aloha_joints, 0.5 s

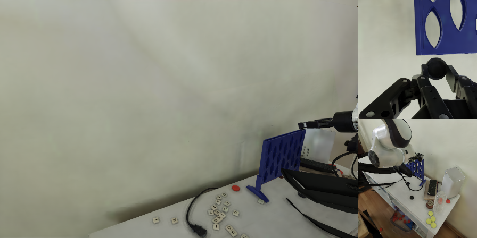R joints -24 15 -4 -139 135 130 -157, 579 -192 276, 94 11 -33, -10 99 5, 30. Camera 121 560 524, 89 -35 -29, -37 -93 -2
[-0.415, 0.265, -0.077, -2.427, 2.358, 2.267, -2.732, 0.34]

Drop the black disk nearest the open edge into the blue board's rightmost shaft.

[-0.364, 0.301, -0.132, -2.415, 2.373, 2.235, -2.737, 0.00]
